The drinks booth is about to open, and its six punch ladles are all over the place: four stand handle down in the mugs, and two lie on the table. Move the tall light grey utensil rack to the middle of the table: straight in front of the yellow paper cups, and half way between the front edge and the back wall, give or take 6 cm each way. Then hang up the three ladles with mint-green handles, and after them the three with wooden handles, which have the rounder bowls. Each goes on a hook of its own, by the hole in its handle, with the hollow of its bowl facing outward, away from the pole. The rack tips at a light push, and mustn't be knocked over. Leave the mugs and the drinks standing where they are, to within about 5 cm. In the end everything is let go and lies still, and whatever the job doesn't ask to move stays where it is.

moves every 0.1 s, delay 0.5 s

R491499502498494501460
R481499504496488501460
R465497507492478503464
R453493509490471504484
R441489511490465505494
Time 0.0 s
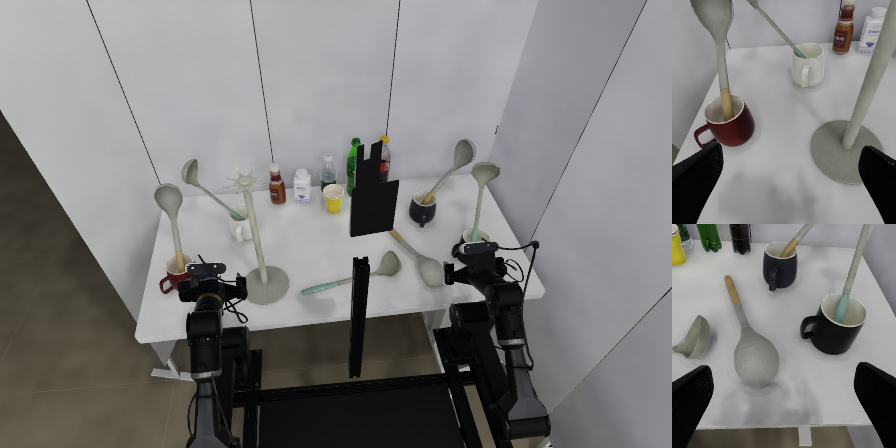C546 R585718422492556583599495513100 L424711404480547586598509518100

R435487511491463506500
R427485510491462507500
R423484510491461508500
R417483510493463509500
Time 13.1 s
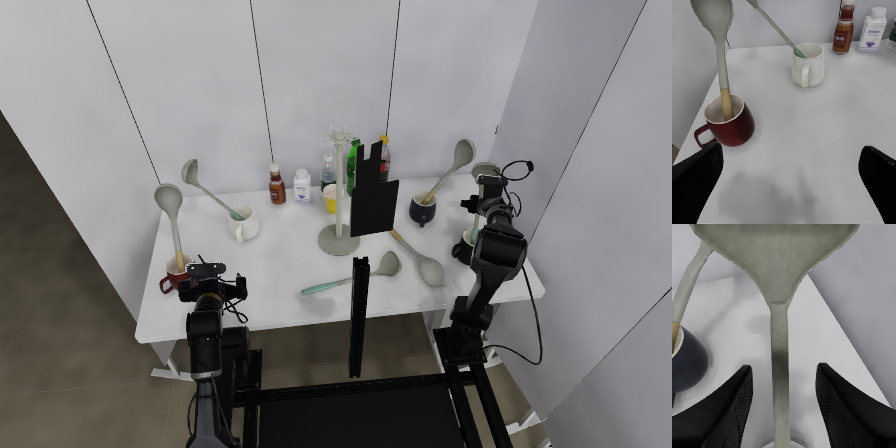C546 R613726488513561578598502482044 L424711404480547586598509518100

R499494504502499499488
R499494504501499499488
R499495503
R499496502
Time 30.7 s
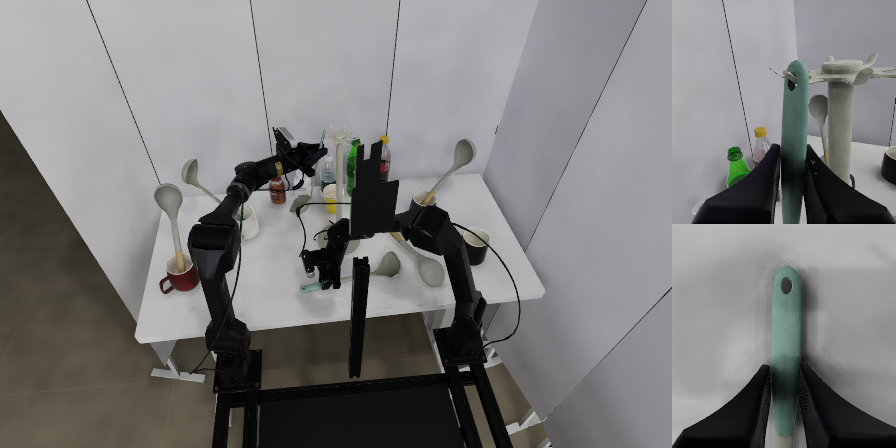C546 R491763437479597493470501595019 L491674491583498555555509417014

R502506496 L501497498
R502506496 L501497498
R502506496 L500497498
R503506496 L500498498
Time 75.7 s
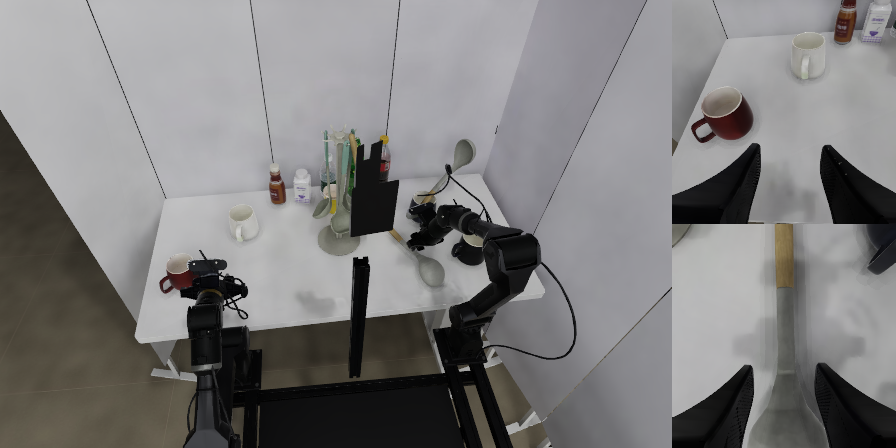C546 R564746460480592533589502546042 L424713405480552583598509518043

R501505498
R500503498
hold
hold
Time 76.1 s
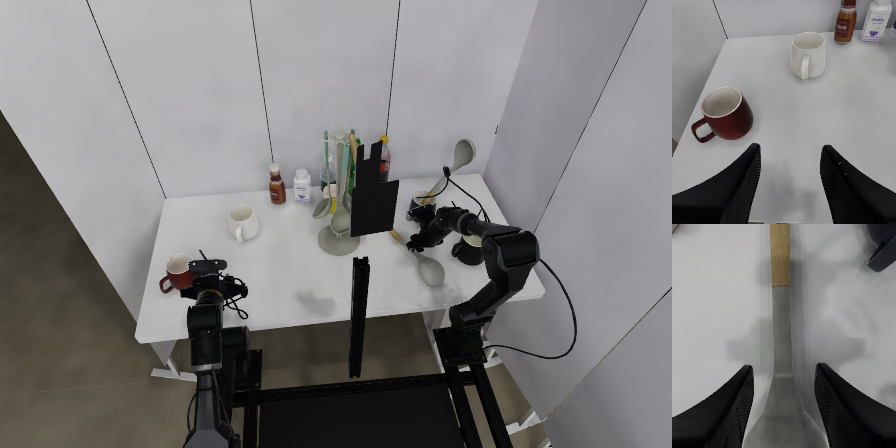C546 R564748461481592534589501546042 L424713405480552583598509518043

hold
hold
R499508504
R497517508
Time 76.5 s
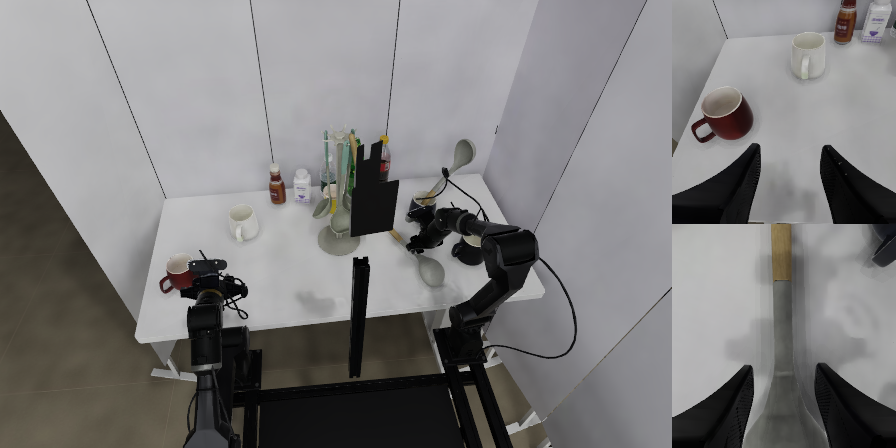C546 R564749460482593533589501546042 L424713405480552583598509518043

R495522511
R494522511
R495519510
R496516508
R497509505
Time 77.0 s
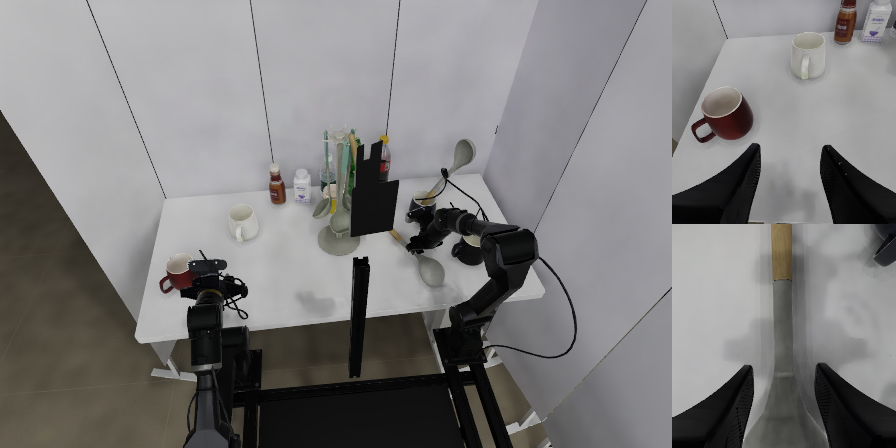C546 R564750461482593532589501546042 L424713405480552583598509518043

R497504503
R498500501500500501460
R498500501500500501460
R499500501500500501472
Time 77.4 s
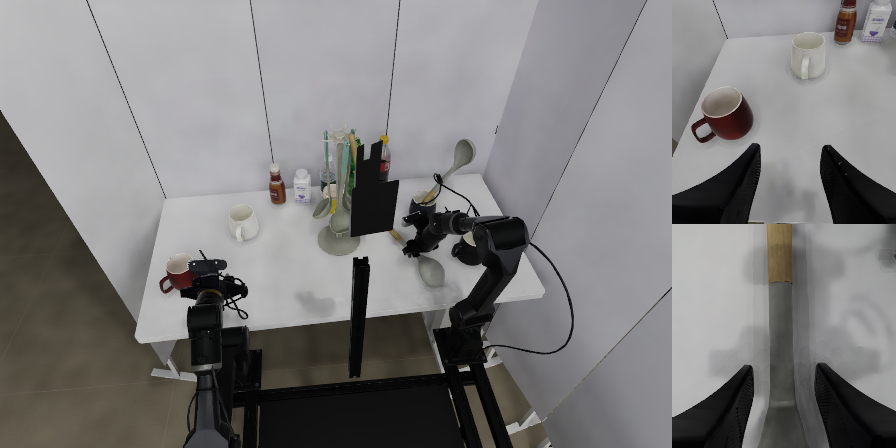C546 R563757464483593532589500546042 L424713405480552583598509518043

R499499501500500501483
R499500501500500501483
R499500501500500501483
R500500500
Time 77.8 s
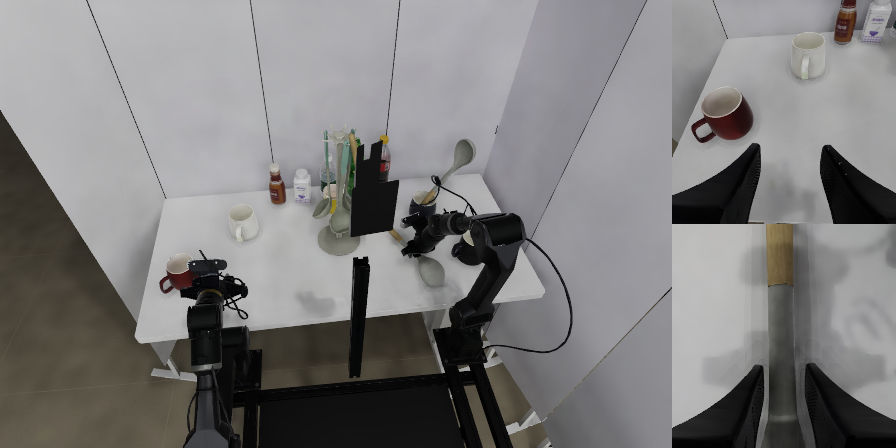C546 R563759464482593532589501546023 L424713405480552583598509518043

R500500500
hold
hold
hold
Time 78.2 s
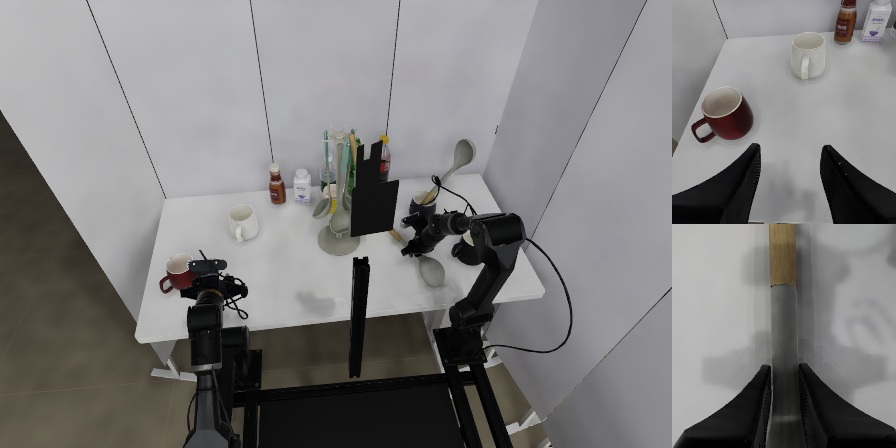C546 R562759464482593532588501547018 L424713405480552583598509518043

hold
R500485500 L508498506499501494500
R500471500 L515496513498502488500
R495456496498501501490 L527492525496503478500
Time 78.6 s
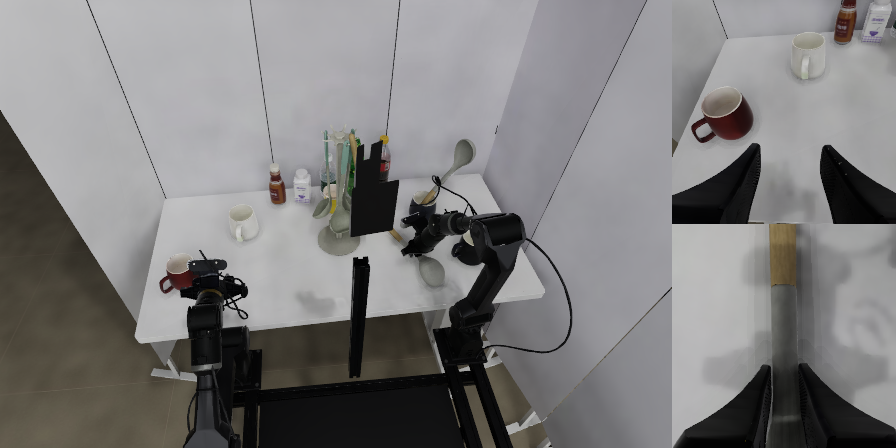C546 R562759464481593532588501547018 L424713405480552583598509518043

R491445494497501503490 L536488534496504470500
R473454477488502510490 L543484539495503464500
R457468459478503516490 L545482541495502461500
R442477446470503522490 L546481542494501459500
R436478441468503525490 L544481542493499458500
R434474444467503526490 L542481541492499459500
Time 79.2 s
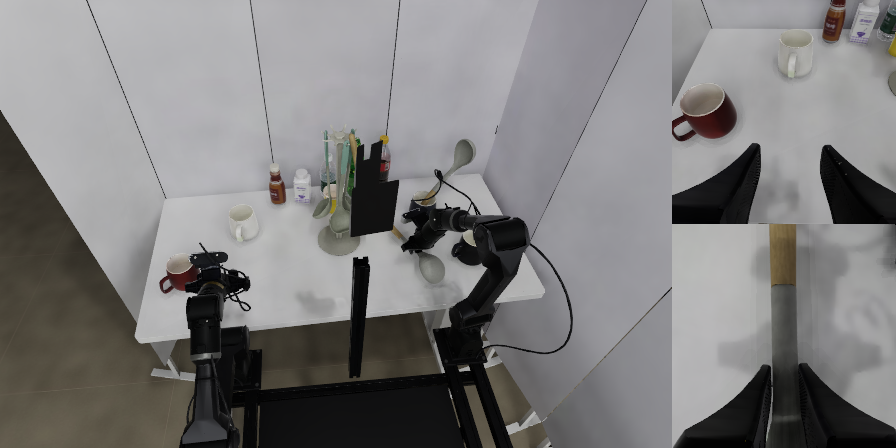C546 R561752463480593529589505545018 L429712410489557582599497515043

R433472447467503525490 L542480540491499459500
R434466457468505526490 L540480540490498460500
R435460464469508526490 L539479540489497459500
R437444481474511530490 L538479540488497460500
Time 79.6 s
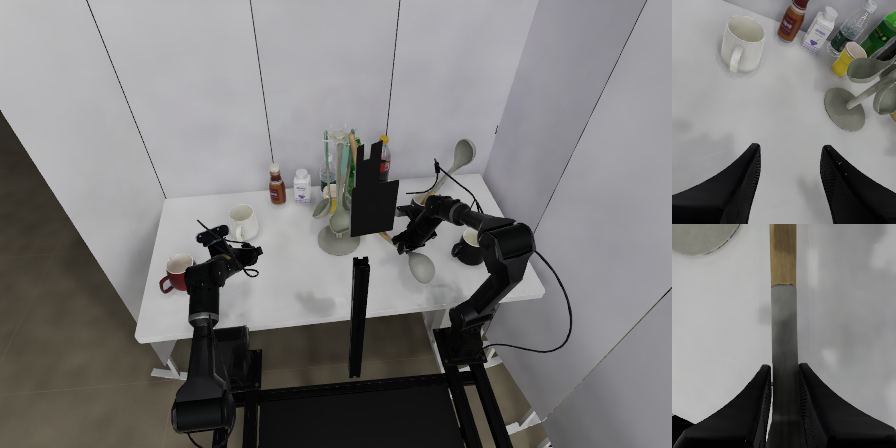C546 R548743450466594507588529538018 L443708423516560578589458515043

R439431495480514533490 L538479540488497460500
R446419510486516535490 L536480539487497463500
R452414518490517535490 L534482537487497465500
R459415525492516533490 L530487533490498473500
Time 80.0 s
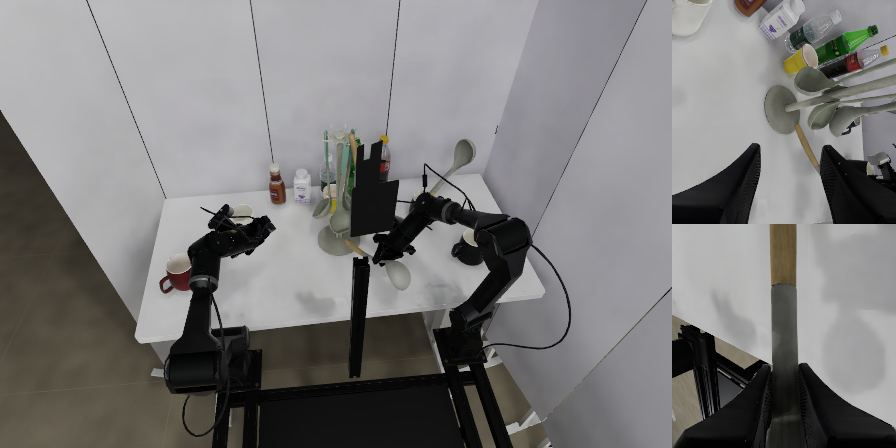C546 R527735433442578479577562515018 L456702436540555573562425522043

R464417527494515531490 L526492529493498480500
R472430521495511526490 L517494518497499488500
R478444515495507521490 L509496509499500494500
R487465507497502513490 L505497503
